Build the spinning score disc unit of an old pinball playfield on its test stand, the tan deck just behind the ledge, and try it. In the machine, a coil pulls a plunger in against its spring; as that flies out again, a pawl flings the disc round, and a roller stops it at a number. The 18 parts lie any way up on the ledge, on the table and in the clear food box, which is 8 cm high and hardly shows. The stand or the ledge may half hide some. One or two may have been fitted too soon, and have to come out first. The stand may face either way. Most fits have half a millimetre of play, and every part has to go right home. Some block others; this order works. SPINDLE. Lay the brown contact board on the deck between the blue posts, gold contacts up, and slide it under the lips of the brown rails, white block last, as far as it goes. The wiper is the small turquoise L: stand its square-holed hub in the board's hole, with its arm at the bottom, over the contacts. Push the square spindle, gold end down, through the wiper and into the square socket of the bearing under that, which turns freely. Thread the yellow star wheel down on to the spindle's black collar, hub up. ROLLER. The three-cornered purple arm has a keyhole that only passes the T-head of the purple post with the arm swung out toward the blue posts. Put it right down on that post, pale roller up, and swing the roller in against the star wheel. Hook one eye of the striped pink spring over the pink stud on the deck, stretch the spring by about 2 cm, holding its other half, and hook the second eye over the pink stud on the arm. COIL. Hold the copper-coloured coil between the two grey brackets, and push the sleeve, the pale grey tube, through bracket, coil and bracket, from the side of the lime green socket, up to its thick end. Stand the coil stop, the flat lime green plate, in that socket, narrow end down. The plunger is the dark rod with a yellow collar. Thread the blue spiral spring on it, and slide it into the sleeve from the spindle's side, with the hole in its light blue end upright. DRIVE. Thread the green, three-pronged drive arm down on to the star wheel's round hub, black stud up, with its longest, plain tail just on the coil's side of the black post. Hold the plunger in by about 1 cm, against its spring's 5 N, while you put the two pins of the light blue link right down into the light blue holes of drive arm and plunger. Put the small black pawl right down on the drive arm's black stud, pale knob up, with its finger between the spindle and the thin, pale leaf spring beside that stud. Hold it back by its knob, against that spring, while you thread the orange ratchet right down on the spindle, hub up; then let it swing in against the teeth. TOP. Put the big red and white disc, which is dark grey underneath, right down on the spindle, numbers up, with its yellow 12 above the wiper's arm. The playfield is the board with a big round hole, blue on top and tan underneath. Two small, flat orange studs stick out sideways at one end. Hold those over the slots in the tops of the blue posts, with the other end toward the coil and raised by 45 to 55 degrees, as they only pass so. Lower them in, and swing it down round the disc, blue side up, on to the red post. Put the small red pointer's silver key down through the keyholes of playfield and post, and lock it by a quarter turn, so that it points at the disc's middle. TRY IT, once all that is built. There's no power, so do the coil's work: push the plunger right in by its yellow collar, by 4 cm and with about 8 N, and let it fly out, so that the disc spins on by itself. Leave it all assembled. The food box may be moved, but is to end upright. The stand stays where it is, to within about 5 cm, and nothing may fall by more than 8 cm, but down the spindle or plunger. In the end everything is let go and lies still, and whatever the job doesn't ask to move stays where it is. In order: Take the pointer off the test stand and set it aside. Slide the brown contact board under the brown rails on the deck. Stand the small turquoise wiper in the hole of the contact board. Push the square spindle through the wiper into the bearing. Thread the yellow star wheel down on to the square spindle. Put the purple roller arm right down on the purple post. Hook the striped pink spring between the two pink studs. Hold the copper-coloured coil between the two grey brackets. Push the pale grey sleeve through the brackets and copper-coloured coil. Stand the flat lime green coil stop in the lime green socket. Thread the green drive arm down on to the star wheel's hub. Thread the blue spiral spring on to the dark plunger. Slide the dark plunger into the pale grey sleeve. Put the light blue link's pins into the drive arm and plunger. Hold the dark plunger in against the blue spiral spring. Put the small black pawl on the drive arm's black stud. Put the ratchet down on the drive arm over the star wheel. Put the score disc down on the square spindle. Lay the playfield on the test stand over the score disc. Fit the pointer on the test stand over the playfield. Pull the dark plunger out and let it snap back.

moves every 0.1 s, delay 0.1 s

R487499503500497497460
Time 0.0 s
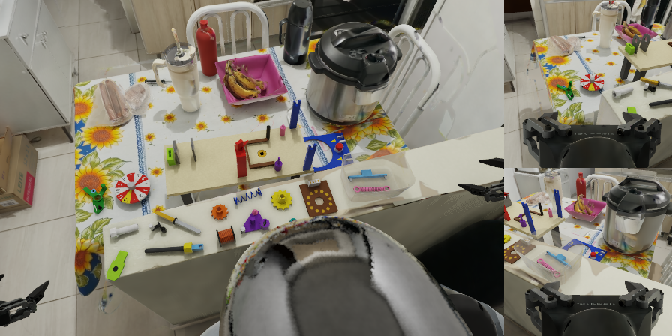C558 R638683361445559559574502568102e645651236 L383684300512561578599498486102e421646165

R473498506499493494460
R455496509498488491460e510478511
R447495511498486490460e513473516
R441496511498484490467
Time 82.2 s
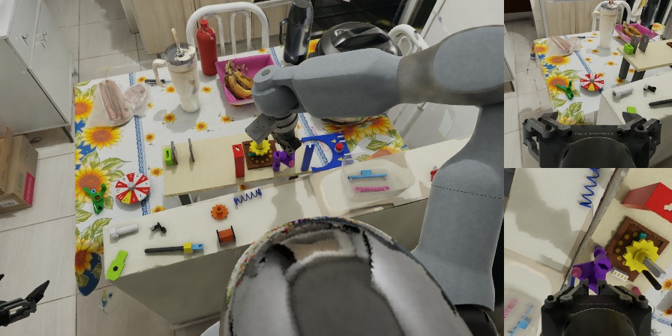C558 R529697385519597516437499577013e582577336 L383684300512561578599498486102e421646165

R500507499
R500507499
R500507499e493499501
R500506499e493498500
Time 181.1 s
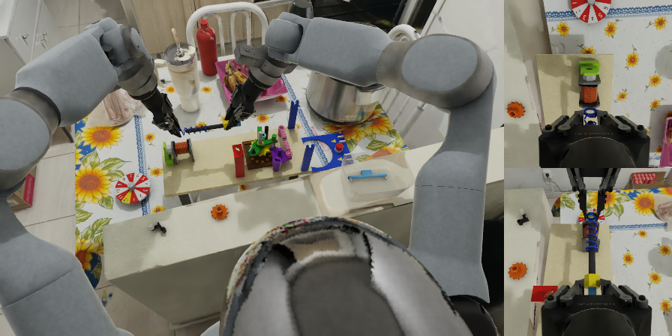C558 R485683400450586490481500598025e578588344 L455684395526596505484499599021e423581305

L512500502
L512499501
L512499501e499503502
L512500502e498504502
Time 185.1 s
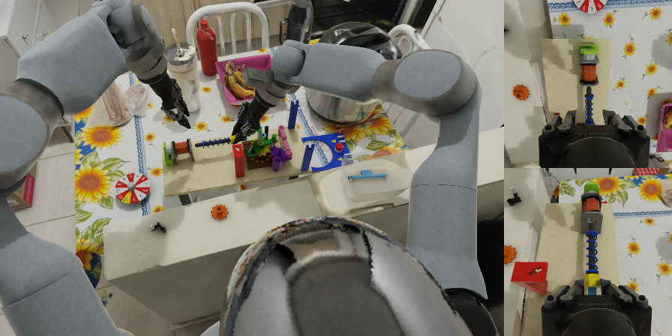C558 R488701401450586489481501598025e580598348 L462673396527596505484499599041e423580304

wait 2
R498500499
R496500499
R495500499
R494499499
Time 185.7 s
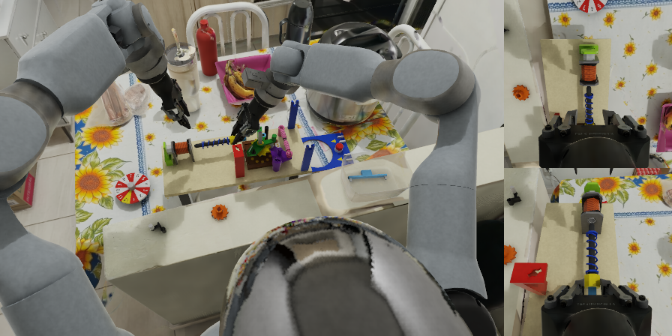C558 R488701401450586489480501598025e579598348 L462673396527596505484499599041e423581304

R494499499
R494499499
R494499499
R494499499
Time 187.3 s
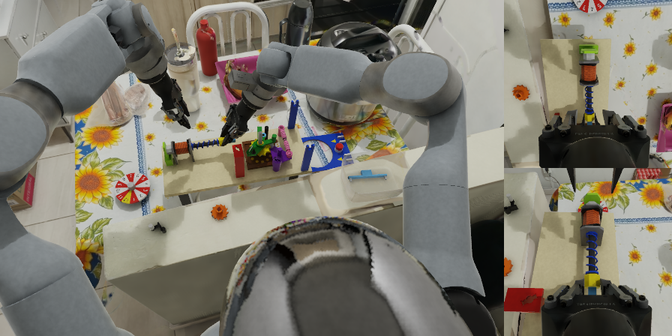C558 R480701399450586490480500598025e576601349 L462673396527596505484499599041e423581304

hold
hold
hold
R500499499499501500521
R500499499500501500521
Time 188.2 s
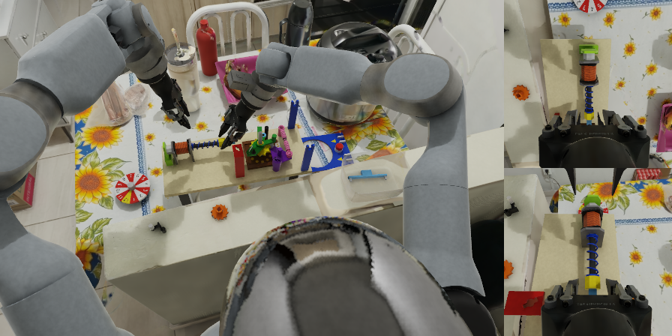C558 R479701399450586489481501598044e577601349 L462673396527596505484499599041e423581304

hold
R503495501
R506489502
R514478503
R519470503
R521469501500501498473
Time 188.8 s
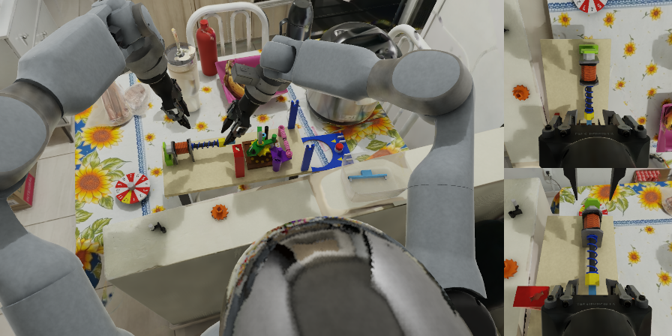C558 R484693400449586489481501598044e580597348 L462673396527596505484499599041e423581304

R520472498500501497473
R531475492500501495480
R542474490501501494494
R549478488500501493500e532482480
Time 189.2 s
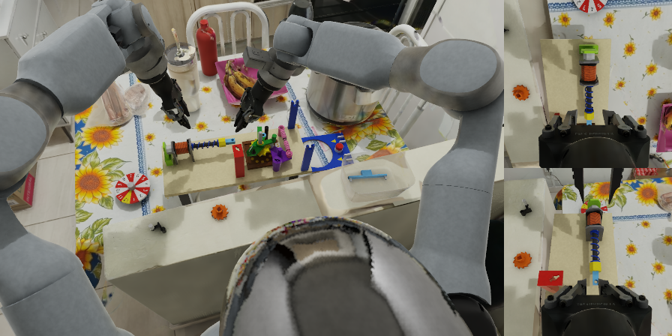C558 R494684399454588490482502598018e586591343 L462673396527596505484499599041e423581304

R550483487500501493500e532486479
R551489486500502494500
R552491486500501494500
R553495486500501494500
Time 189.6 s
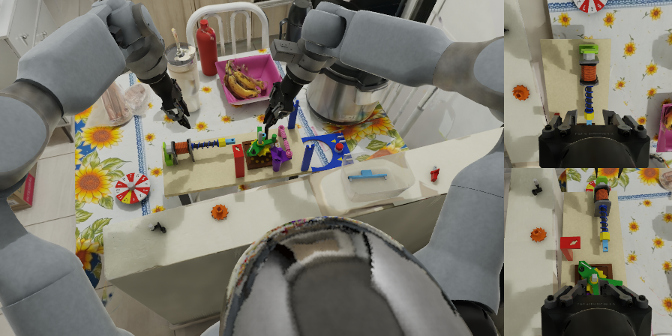C558 R517677394463593492484503599018e600584334 L462673396527596505484499599041e423581304

R553496486500502494500
R553498485500502494500
R553500486500501493500
R553503486500501493500
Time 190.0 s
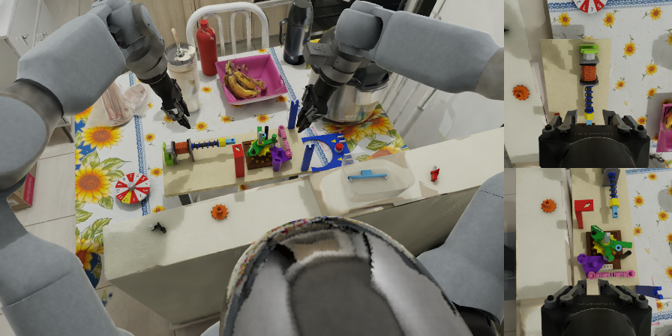C558 R539676390472596493487503599018e611581325 L462673396527596505484499599041e423581304

R552505486500502494500
R552508485500502494500
R551509485500501494500
R550512485500501494500
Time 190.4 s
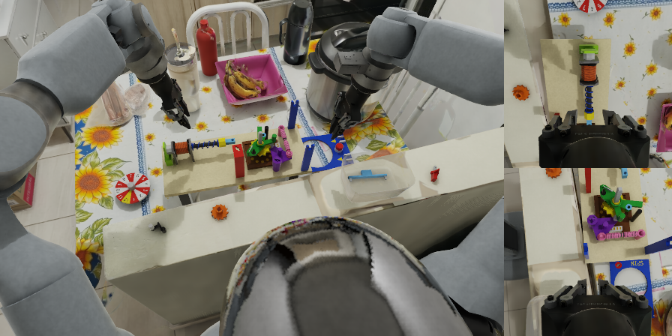C558 R560679385481598495489503599018e620580316 L462673396527596505484499599041e423581304

R550514486501501494500e517500478
R549519486500501494500e516501480
R549522487500501494500
R545528487500502494500
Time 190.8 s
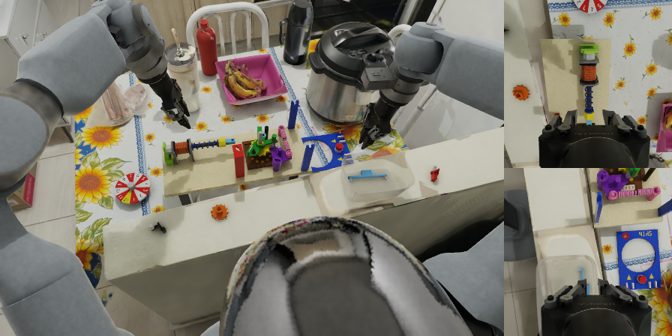C558 R578685382489599496491503600018e627581310 L462673396527596505484499599041e423581304

R541532488501502494500
R531533489500501495500
R522531491500501496500
R512524495
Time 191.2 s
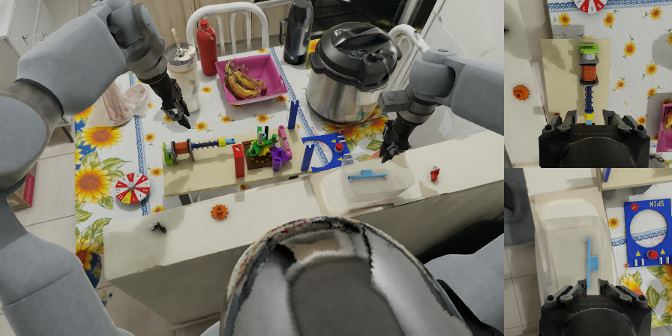C558 R594698379497600499493501600018e632586306 L462673396527596505484499599041e423581304

R507518495499501498500
R503509498
R501504498
hold
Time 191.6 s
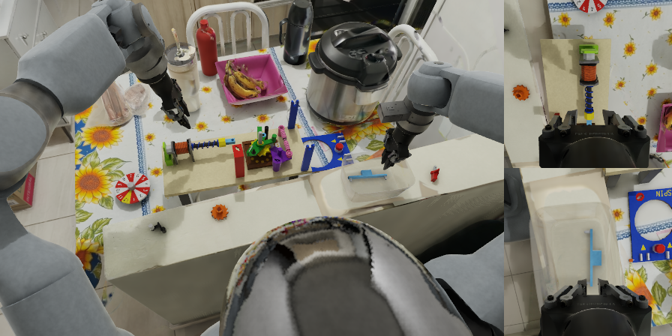C558 R596702378499600498494502600018e633587307 L462673396527596505484499599041e423581304

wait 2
R501515500501500500500
R501530500
R501530496500500501500
R500521497
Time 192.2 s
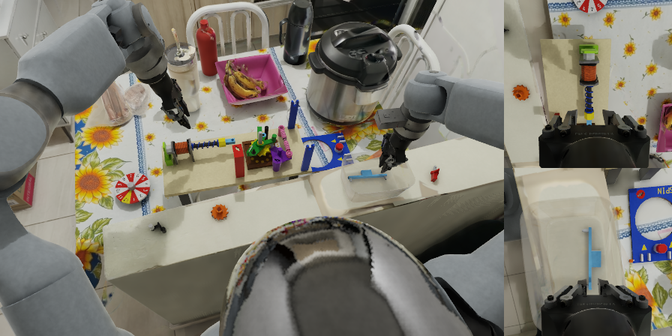C558 R596709378499600500494500600018e633589309 L462673396527596505484499599041e423581304

R500515499
R499514499
R500509500500500500494
R500505501500500500494
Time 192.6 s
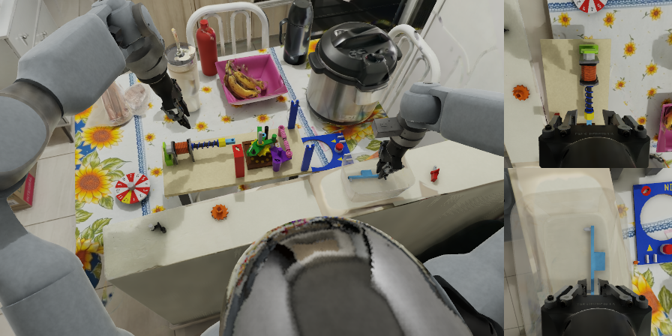C558 R596716377499600499494501600016e633592311 L462673396527596505484499599041e423581304

R500502502500500500484
R500501501500500500487
R500500500500500500493
hold
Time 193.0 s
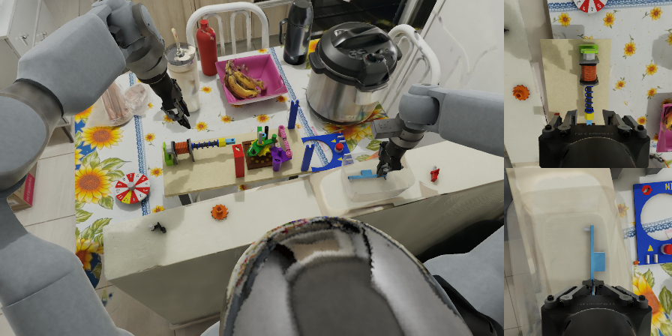C558 R596716378499600499494500600005e633592311 L462673396527596505484499599041e423581304

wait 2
R500494500
R500489500
R500474500
R500463500
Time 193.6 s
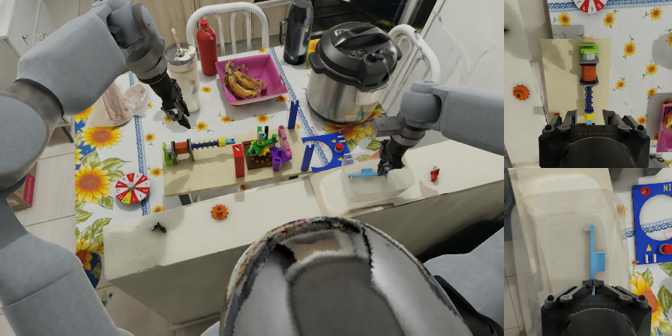C558 R596712377498600499494501600005e633591310 L462673396527596505484499599041e423581304

R500473503
R500490502
hold
hold
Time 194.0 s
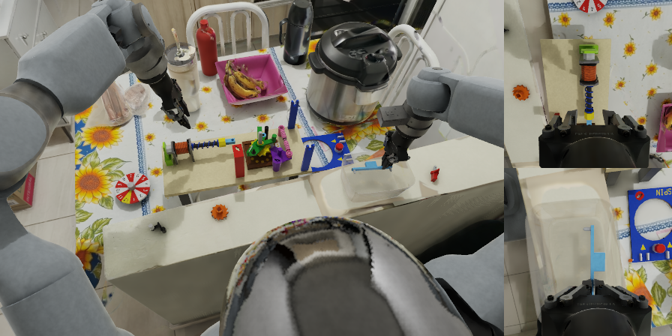C558 R596705378499600500494500600005e633588307 L462673396527596505484499599041e423581304

hold
R494488498498499504496 L504495490502506500482
R489475496497498507496 L508490481504513500482
R477464498496496511496 L514482469507520499486
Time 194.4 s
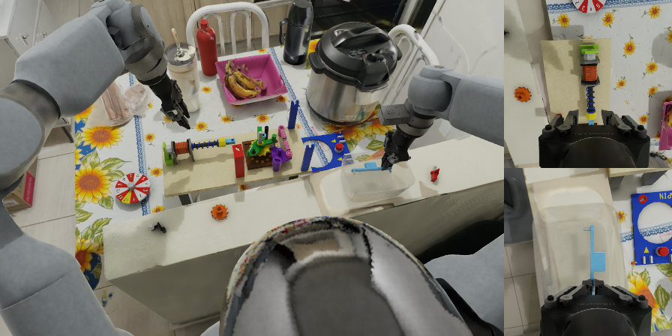C558 R594701376494600496492504600005e634588306 L463671393527596505492497600028e421578301

R467460495495495514496 L517480461508524499500
R460463494495496514496 L519479457508526499500
R456468493495496514496 L520480456508526499500
R453474490495495515496 L519480457509525500500e488481466
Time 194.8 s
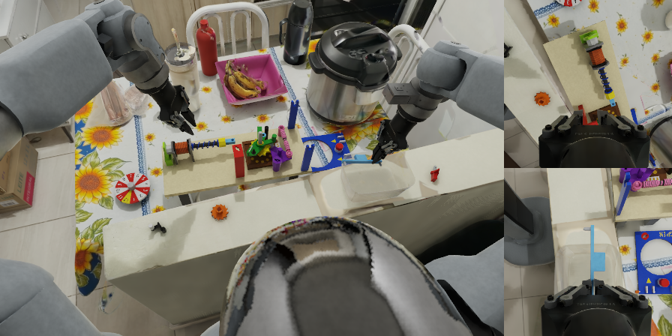C558 R580688372477597487486510599005e634587305 L468664380530595507522486596024e415572290

R452479489495495515496 L519479457509525500500e490482466
R450482488495495515496e493498510 L518480456509526500500
R449485487495495515496e492498512 L517480457509526500500
R450487488495495514496 L519479457509525500500
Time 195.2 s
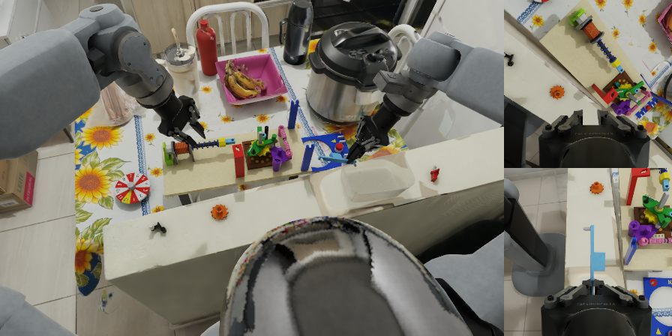C558 R558678366456587476476514596005e632588309 L476654362533594509558472577024e409566276

R449489486495495514496 L519479457510525500500
R448491486496496515496 L515482463509522500500
R447492485496496515496 L514485468507518500500
R447493484495496515496 L510491478505512500500
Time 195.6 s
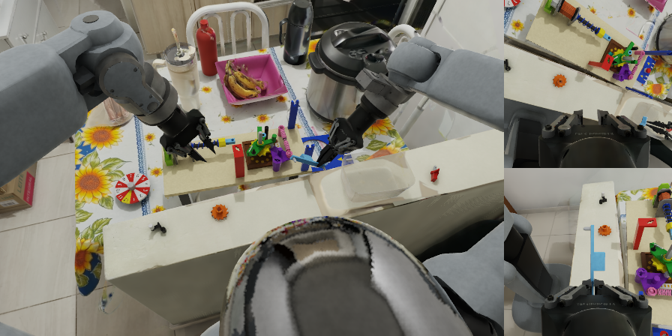C558 R539674360442575469469515594005e630589313 L482647349535593511576465554024e404566266

R446494484495495515496 L507494485503508500500
R446496484496496516496 L503497492501504500500e492508501
R446496484496496516496 L501499497e492509504
R447497483496496516496
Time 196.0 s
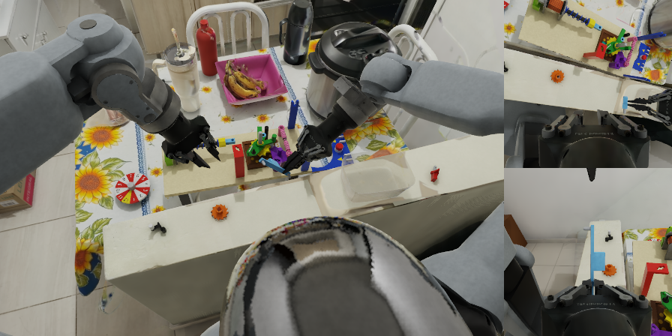C558 R515671353427556460460513591005e625594322 L484644344536593511581463545024e402567264

R447498484496497515496e487521525
R455499485496498513496e488521522
R461498487497498512496
R473499491498498508496 Le495506504
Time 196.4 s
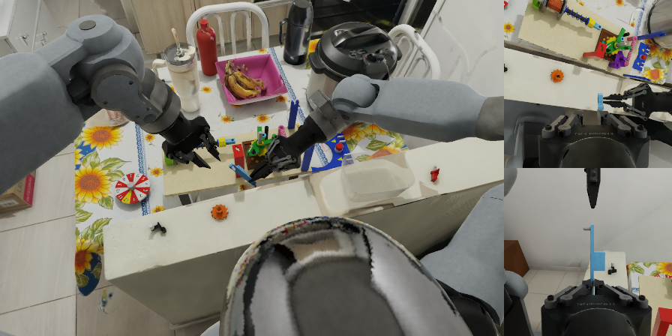C558 R496670347420539455455509589005e620600330 L484645344536593511581463545024e401568264

R482500494499498505496 Le495507504
R491500498500500503496
R497500501
hold
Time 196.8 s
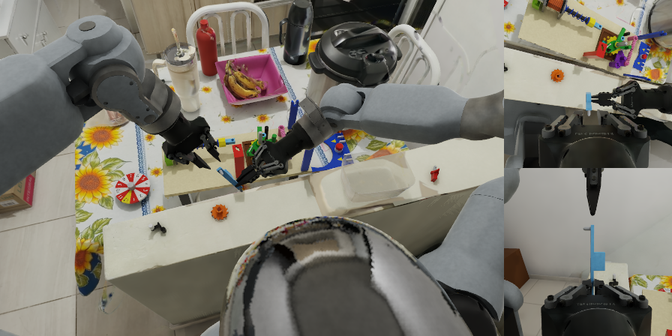C558 R492670346419535454454509588005e617602333 L484645344536593510581463545024e400570265

hold
hold
hold
hold
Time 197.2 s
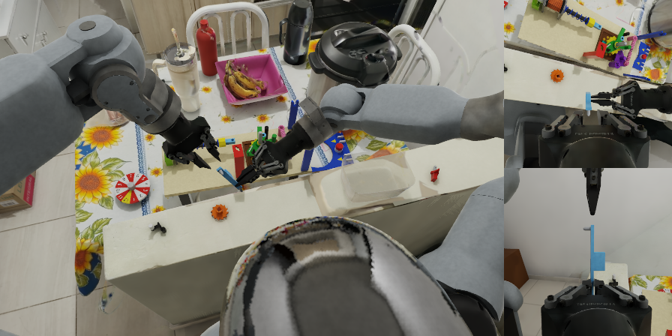C558 R492670346419535454454508588005e618602333 L484645344536593511581463545024e400570265

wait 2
L505513501
L509526502
L509526499
L506517498
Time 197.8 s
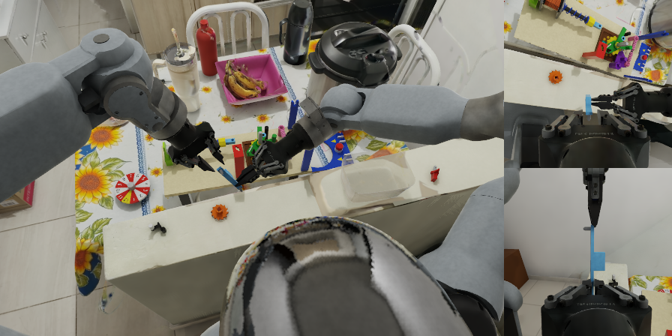C558 R492670346418535454454508588005e618602333 L487652345536593511581463545024e399571268

L505512500e497507508
L505513500e497508509
L504508499
L503504500
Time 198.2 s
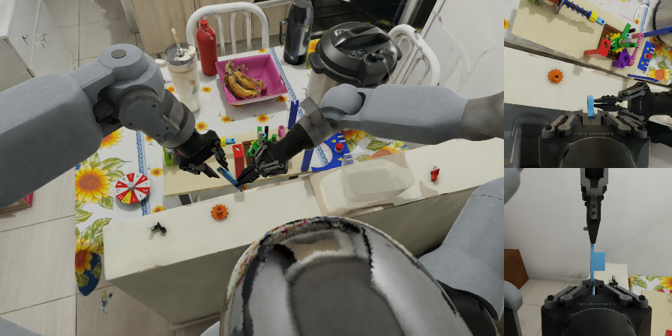C558 R492670346418535454454508588005e618602333 L488656345536593510581463545024e399573270

L502501501501501500477
L501501500501501500477
L501500500500501500486
L501500499500500500491
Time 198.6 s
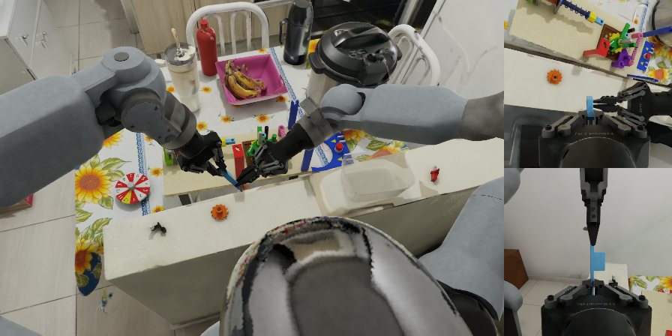C558 R492670346418535454454508588005e618602333 L488656345536593511582463545011e399573271

L501500499500500500491
L501500499500500500491
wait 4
R500500500500500500514
R500500500500500500513
R499500500500500500511
L499499502
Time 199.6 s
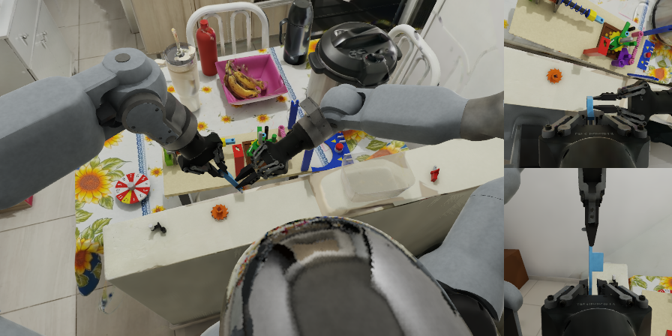C558 R492670346418535454454508588016e618602333 L489657344536593511582463544011e399573271

L499499502
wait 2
R504498502
R509496504
R517493509
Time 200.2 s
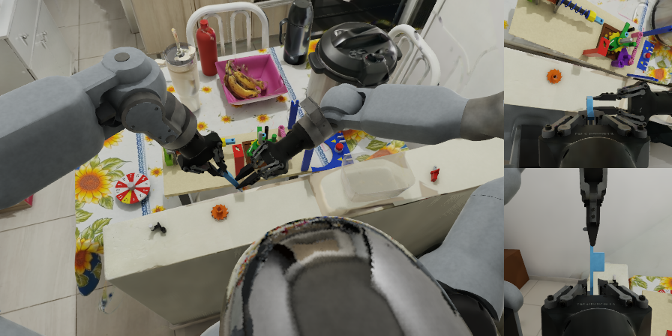C558 R493669346419535453453508588017e619602332 L489656345536593511582463545011e399573271

R522492513
R526490516
R528489517
R517490510504503495505 L500501500498494498491e495506500
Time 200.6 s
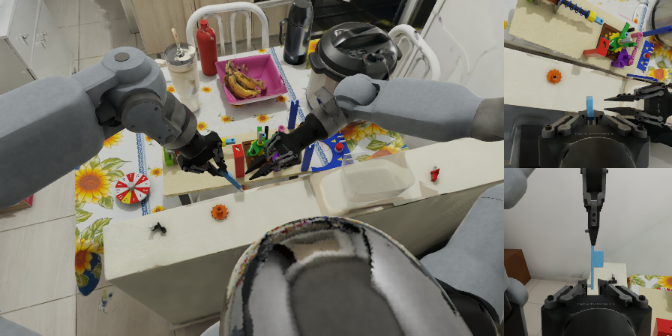C558 R502665351419535453453508588017e622601329 L489656345536593511582463544011e399573271

R504492503507505491505 L500501500495488496491e493506497
R497487492511506487500 L500503498492482493491
R496487490514508484500e513477471 L499504498491478492491
R495484488516507483500e510475471 L499503498491477492491
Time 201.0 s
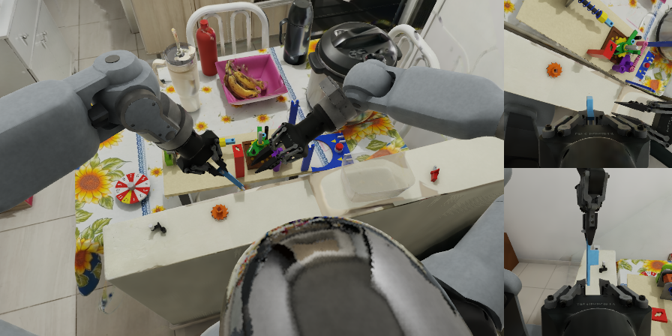C558 R503662352423555469464502593021e626594321 L489657346541590512564461566011e396575269

R495484486515507483500 L500502498490477492491
R495484487515507483500 L500503498489477492491
R495485487515506483500 L500503498489478491491
R496487489513505485500 L500503498489478491491
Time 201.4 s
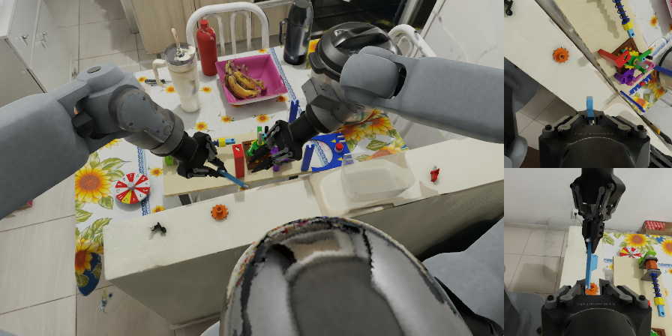C558 R501656349434574489473491596021e627584313 L489657346547587514538466586011e393577266

R497490491511504487500 L499503499488478491491
R498494494508503490500e480466482 L500503498487479492491
R498495495505502493500e480468481 L500503498487479491491
R502499498503501496500 L500504498487479491491
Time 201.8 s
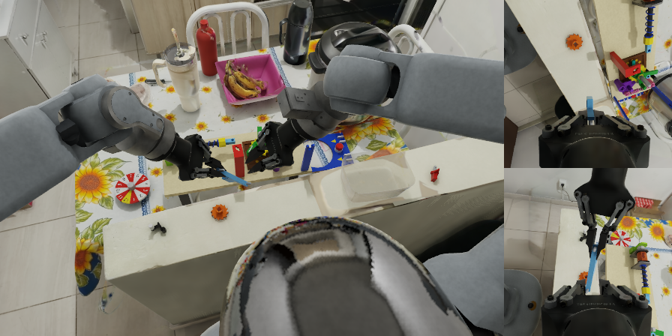C558 R500652346446584503477481595021e621572306 L489657346554582516504479598011e390581263

R502501500 L499505498486479491491
R502502500e492487490 L500504497485480491491
Re489484487 L500504497485480491491e497501492
R502501501 L500504498485480491491e500496491
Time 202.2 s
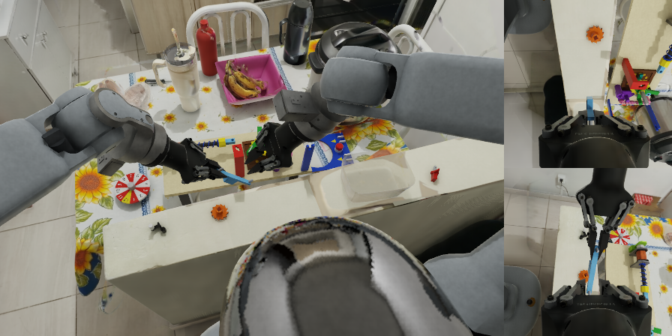C558 R500652346447585505477480595021e617567303 L489658346562577518469503595011e387585260

R502502500 L499504498485481491491
R501501500 L499504498484482491491
Re490487489 L499504498483481490491e502494493
Re488485487 L500505498483482490491e506488493
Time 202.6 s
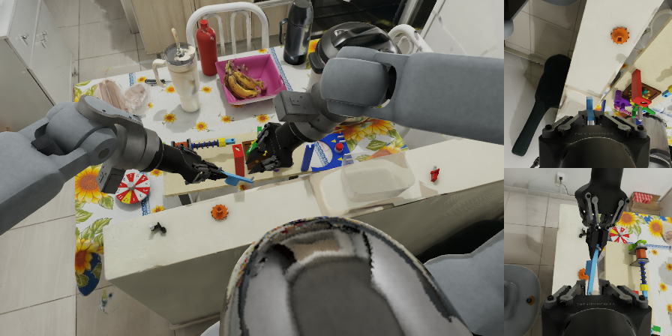C558 R500652346447585504477480595021e616565301 L489658346568571519446530579011e386584257

L499504498484483491491
L499504498483483491491
L499503497482483491491e507487495
L500503498482484490491e511482497
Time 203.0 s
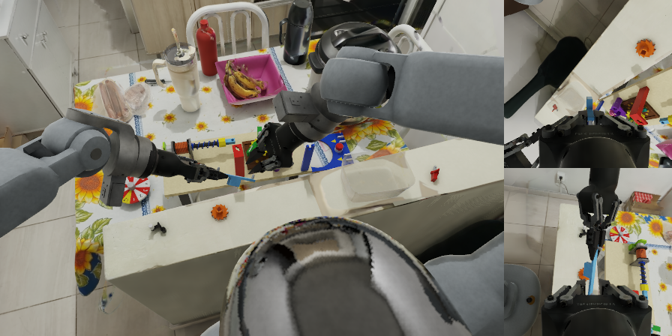C558 R500652346448585505477480595021e613562299 L489659346574564521436556553011e388581255

Re492491492 L499503499482484491491
Re492491492 L499505498481484491491
L500504497481485490491
L500504497481486490491
